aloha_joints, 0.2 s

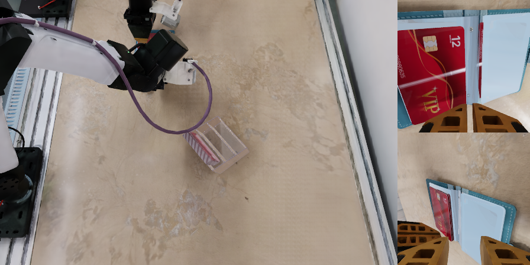R joints 33 108 58 -5 -35 51, 301 8 51, 7 73 -68, -9 -68 -73, 24. L joints -31 101 62 -42 18 -28, 257 91 43, -5 -33 -94, -9 -94 33, 0. Camera 382 -537 753, 2 44 -90, 100 -3 1
[-0.538, 1.768, 1.075, -0.741, 0.318, -0.483, 0.00, 0.582, 1.888, 1.005, -0.089, -0.612, 0.889, 0.26]

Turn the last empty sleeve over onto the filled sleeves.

[-0.539, 1.765, 1.070, -0.730, 0.317, -0.484, 0.00, 0.582, 1.888, 1.005, -0.089, -0.612, 0.889, 0.25]
